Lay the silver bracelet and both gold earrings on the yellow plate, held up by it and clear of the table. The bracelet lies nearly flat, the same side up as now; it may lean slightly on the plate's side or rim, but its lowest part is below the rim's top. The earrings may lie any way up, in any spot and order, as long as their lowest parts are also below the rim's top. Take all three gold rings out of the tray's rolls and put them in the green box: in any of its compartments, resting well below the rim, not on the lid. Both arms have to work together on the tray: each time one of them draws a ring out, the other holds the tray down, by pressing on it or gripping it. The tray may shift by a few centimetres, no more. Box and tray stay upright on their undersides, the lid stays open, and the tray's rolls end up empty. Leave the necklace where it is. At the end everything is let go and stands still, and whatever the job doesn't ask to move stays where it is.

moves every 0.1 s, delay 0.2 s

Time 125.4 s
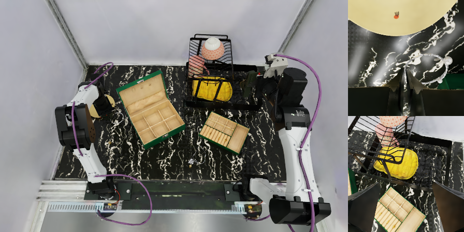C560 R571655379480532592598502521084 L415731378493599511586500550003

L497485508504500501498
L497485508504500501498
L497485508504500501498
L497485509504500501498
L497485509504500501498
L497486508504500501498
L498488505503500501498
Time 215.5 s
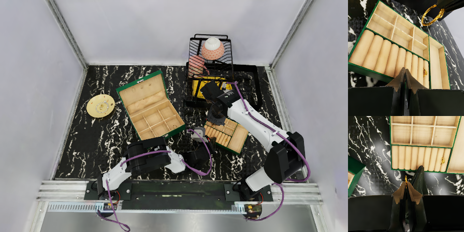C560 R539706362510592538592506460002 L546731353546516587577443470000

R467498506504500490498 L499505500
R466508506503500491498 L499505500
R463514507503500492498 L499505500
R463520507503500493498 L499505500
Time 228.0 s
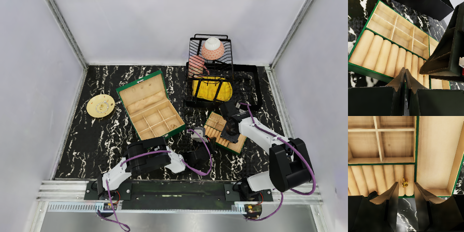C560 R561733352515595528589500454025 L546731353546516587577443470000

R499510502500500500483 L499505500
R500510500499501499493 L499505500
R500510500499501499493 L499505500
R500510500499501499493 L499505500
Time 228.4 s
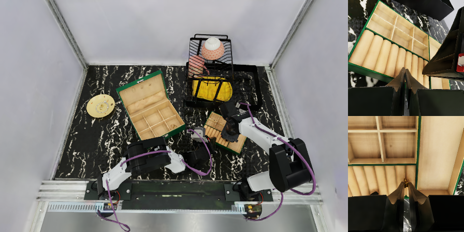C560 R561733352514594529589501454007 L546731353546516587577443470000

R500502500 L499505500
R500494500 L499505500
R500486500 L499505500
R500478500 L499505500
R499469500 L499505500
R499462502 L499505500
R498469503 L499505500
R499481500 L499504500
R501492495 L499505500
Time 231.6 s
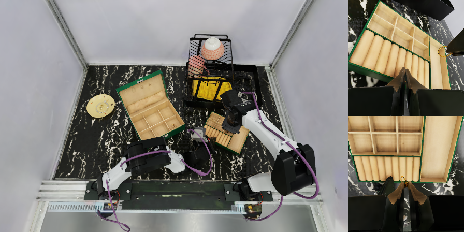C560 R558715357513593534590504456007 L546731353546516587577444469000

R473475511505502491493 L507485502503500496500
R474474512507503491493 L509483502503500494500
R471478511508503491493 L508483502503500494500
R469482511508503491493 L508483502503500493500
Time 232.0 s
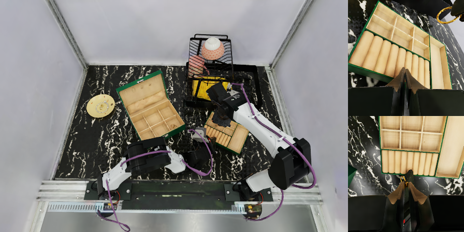C560 R546706361514590541592504460007 L546731353547516587578446468000

R467486510508503491493 L508484502502500493500
R464492510506502493493 L508483502502499493500
R462498508504502494493 L508483502502499492500
R461502507502501495493 L508483502502499492500
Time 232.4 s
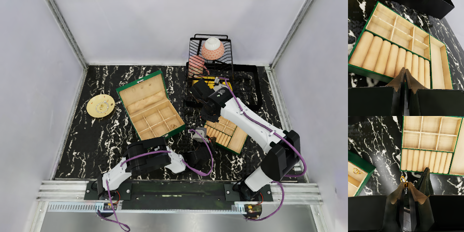C560 R534699364517586548593503462007 L546731353547515587578447467000

R461509505500501495493 L508483502502499492500
R460514502500500496493 L508483502502499492500
R461517501500500496493 L508483502502499492500
R474513500500500496493 L508484502502500493500
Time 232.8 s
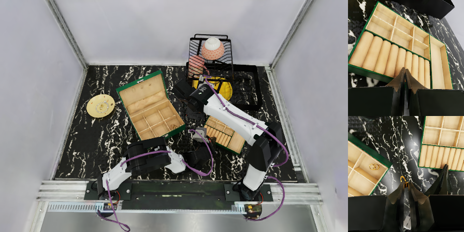C560 R520699366517586549593502464007 L546731353547515587578447467000

R474515502501500497493 L507485501501500493500
R473518502501500497493 L506485501501500494500
R465522503501499497493 L506485501501500494500
R464532506500499497493 L506485501501500494500
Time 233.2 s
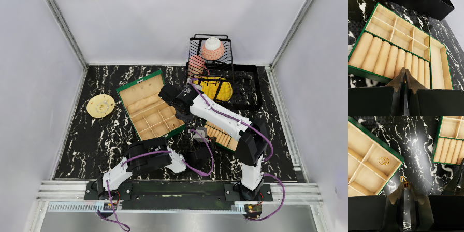C560 R510703366516586548594501466007 L547731354546515588579447468000

R469538509501499497493 L506485501501500494500
R475540513 L506485501501501494500
R482539518 L506485501501501494500
R486536519503501500493 L506486500501501494500
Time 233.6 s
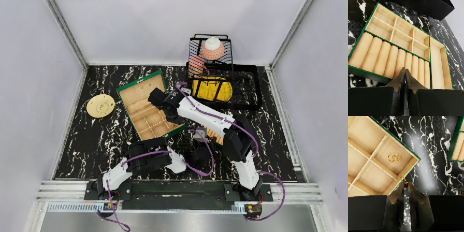C560 R501712367517587546595498469007 L547731354546515588579447468000

R491532518504501500493 L505486501501500494500
R496531515 L505485501501500494500
R500530513 L506485501501500494500
R503525511 L506486501501501494500
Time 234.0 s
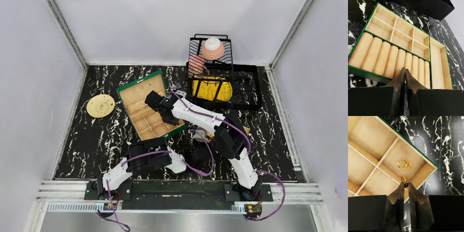C560 R496721371515587547595500468007 L547731354546515588579447468000

R504523510501500497493 L506486501501501494500
R505522508500500497493 L505486500501501494500
R505523506500500496493 L505485500501500494500
R505524506500500496493 L505486500501500494500
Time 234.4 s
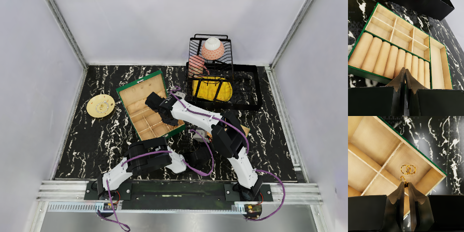C560 R495725373515586548595502468007 L547731354546515588579447468000

R506524504500500496493 L505486501501501494500
R506524504500500496493 L505486500501501494500
R506521504500500496493 L505486500501501494500
R505517505500500496493 L505486500501501494500
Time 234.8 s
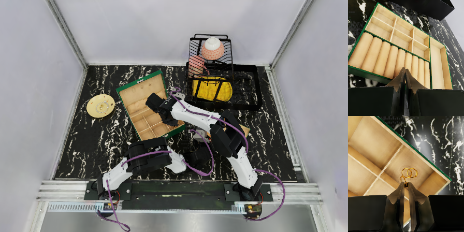C560 R495728373514586548595502468007 L547731354546515588579447468000

R506516504500500496493 L505486500501501494500
R506515503499500496493 L505486500501500494500
R506514502500500496493 L505486501501500494500
R507514502499500496493 L505486501501500494500
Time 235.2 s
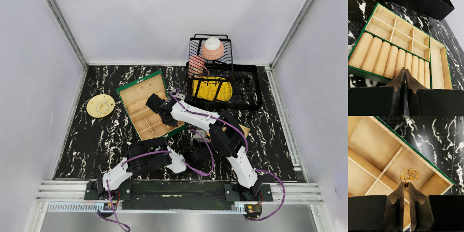C560 R495729374514586549595502468007 L547731354546515588579447468000

R506514502499500496493 L505486500501500494500
R507514501499500495493 L505486500501501494500
R506513501499500496493 L505486501501501494500
R506513501499499496493 L505486500501501494500
R506513501499499496493 L505486501501500494500
R506513501499500496493 L505486501501500494500
R506513501499500496493 L505486501501500494500
R506513501499500496493 L505486501501500494500
R508518501499500496493 L505486501501500494500
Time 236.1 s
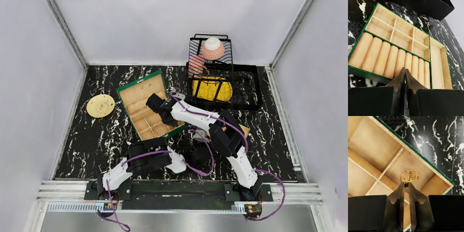C560 R495729374514586549595502468007 L547731354546515588579447468000

R510523502499500496493 L505486501501500494500
R510522502499500496493 L505486501501500494500
R509518502500500496493 L505486501501500494500
R505513503500500497514 L505475501501500494500
R505512502500500497509 L505464501501500494500
R504497501500500497508 L505456501501500494530
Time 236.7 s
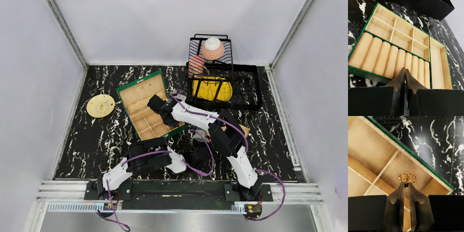C560 R496732374515586548595501468007 L547731354546515588579447468000

R503483501500500496500 L504448500501500494530
R503468501501500496500 L505450501501500493526
R502456501502500496500 L504459501501500493500
R504454499503500495500 L504469501501500494500
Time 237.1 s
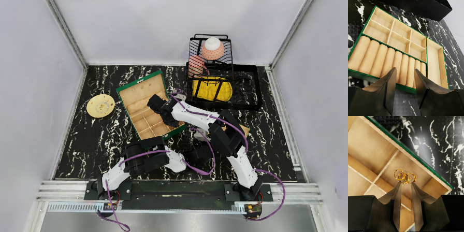C560 R496730375515586548595502468016 L547728354546515587579448468029

R508467496502500493500 L503474501501500494500
R510467496504500492509 L503473501501500493500
R511469496505500492509 L503472501502500493500
R509466497506500492508 L503472501502500492500
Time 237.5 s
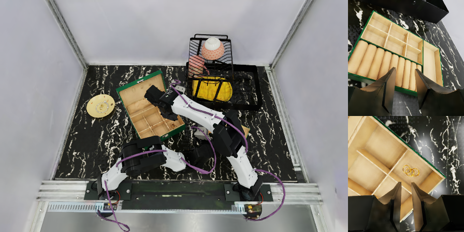C560 R495717376514585550595503468017 L547725354546516587579448467030

R506466498507500493500 L503472501502500492500
R506470498507500494500 L503471501502500492500
R506482497505500494500 L503471501502500492500
R507488497504501494519 L503472501502500492500
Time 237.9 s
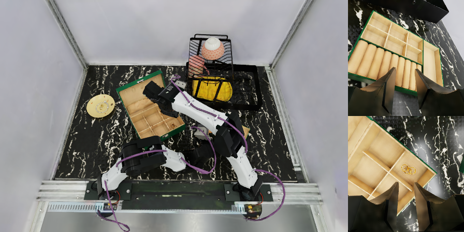C560 R495708376516583554595502468025 L547726354546516587579448467030

R505487498504501494519 L503472501502500492500
R503485499505501495514 L503471501502500492500
R502486500505501496500 L503471501502499492500
R503492499504501495500 L503471501502499492500
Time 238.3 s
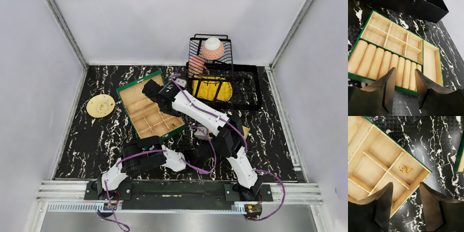C560 R496703376518582555595501468043 L547726354546516587579448467030

R503494499503501494500 L503472501502499492500
R502494500504501495500 L503472501502499492500
R501497500503501495500 L503471501502499492500
R502503499502501494500 L503471501502499492500
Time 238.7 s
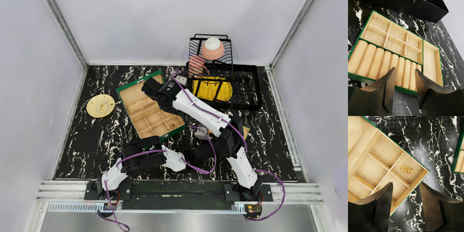C560 R497699376517580557595502468044 L547726354546516587579448467030

R501504500502501495500 L503472501502499492500
R501505500502501495500 L503471501502499492500
R500506500502500495500 L503472501502499492500
R500506500502500495500 L503472501502499492500
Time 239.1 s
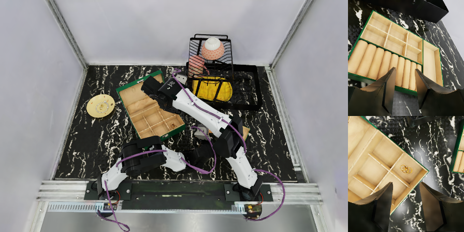C560 R497697376518580558595501468044 L547726354546516587579448467030

R500506500502501496500 L503471501502499492500
R500506501502501496500 L503471501502499492500
R500506501502501496500 L503471501502499492500
R500506501502500496500 L503471501502499492500
R500506501502500496500 L503472501502499492500
R500506501502501496500 L503472501502499493500
R500506501502501496500 L503475501501499493500
R500506501502501496500 L502480501501499494500
R500506501502501496500 L502484501501499495500
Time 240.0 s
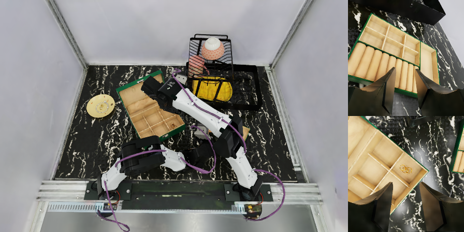C560 R497697376518580558595501468044 L548723354547515587578447467030

R500506501502500496500 L501485501501499495500
R500506500502500496500 L501485501501499495500
R500505500501500497500 L501485501501499495500
R501504500501500497500 L501485501501499495500
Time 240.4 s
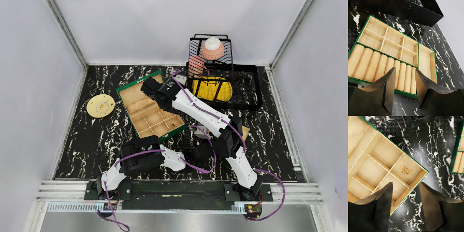C560 R497697376519579558595501468044 L548722354547514587578447467030

R501505500 L501485501501499495500
R501505500 L501486501501499496500
R501505500 L501489501501500496500
R500505500 L501493501
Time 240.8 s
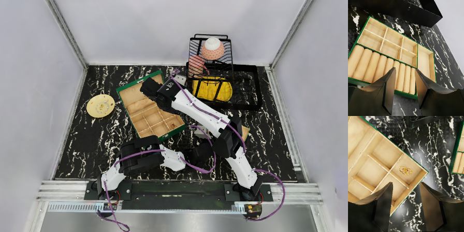C560 R497697376520578559595500468044 L548721354547513587577446467030

R500505500 L501498500
R500505500
R500504500
R501503500
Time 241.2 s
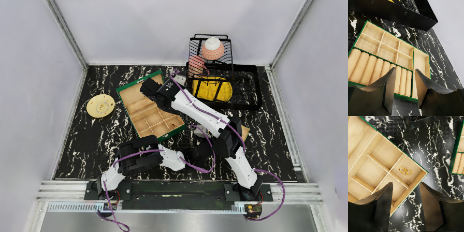C560 R497698376520578559595500468044 L548718354547511588576444467030

R501503500
R501502499
R501502499
R501502499
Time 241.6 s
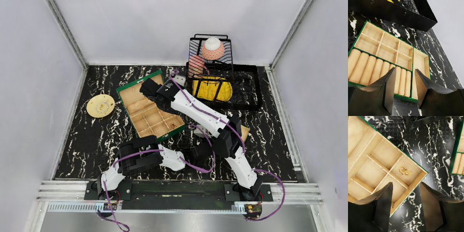C560 R497698376521578559595499468044 L548718354547511588576444467030

R500502499
R500502499
R500502499
R501502500
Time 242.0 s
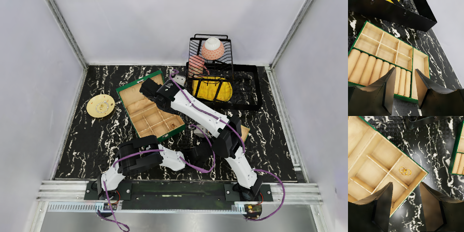C560 R497698376521578559595499468044 L548718354547511588575444467030

R501502500
R501502500
R501502500
R501502500
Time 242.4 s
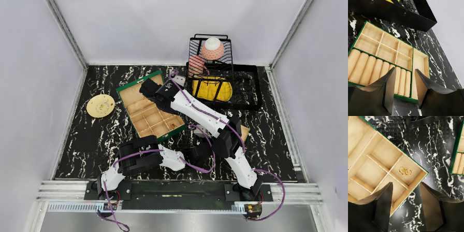C560 R497698376521578559595499468044 L548718354547511588575444467030

R501502500
R501502500
R501502500
